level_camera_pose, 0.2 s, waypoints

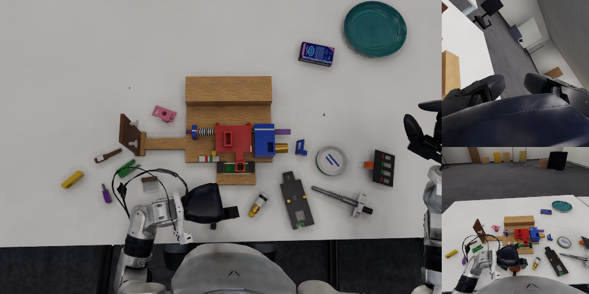R 302 470 162, -80 4 60, 30 -84 46, 21, tips -19 65 119, -19 101 118, -53 46 56. L -17 799 9, 17 98 -14, 99 -17 -1, 65, tips 13 46 125, 17 127 124, 51 52 62. Camera 832, 0 98 22, 100 0 0
R575618290420504560530416546021t500500500i500500500m500500500 L496700252517598486599483499065t500500500i500500500m500500500

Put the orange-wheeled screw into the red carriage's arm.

R575618290420504560529416546028t500501500 L496701252517598486599483499071t500501500i500499500
